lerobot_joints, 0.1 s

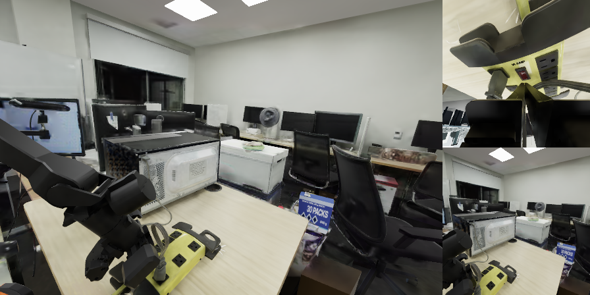R joints -43 104 63 -18 -13 159, 341 -270 71, 51 -19 -84, 33 94 -1, 0. Camera 138 -584 431, 80 55 -24, 58 -81 7
{"j1.pos": -43.4, "j2.pos": 104.4, "j3.pos": 63.5, "j4.pos": -18.1, "j5.pos": -12.6, "j6.pos": 159.2, "grip.pos": 0}

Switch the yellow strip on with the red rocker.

{"j1.pos": -42.6, "j2.pos": 106.1, "j3.pos": 65.0, "j4.pos": -18.0, "j5.pos": -12.7, "j6.pos": 160.0, "grip.pos": 0}
